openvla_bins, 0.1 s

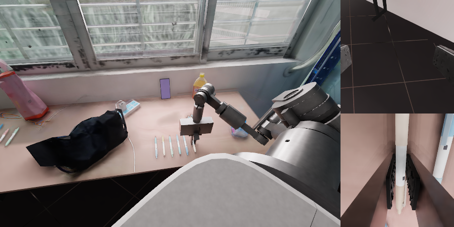R 131 161 931, 0 72 69, -99 7 -8, 10. L -684 558 615, -51 11 85, 73 -47 50, 94. Base. Head -43 44. Camera 780, 0 -72 -69

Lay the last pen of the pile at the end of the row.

128 128 128 128 128 128 65 128 128 128 128 128 128 254 128 128 128 128 128
